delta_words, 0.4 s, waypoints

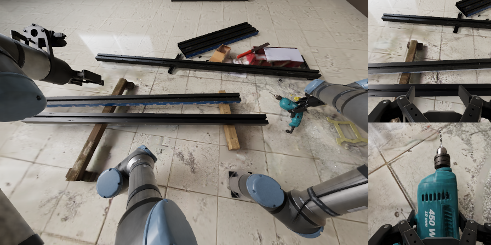R 771 709 429, -30 94 19, 67 7 74, 80. L -379 340 330, 1 88 47, 100 0 -2, 88. Camera 752, -1 91 41, 100 2 0

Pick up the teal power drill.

R right 1 up 31 away 2 tipaway 0 close 40
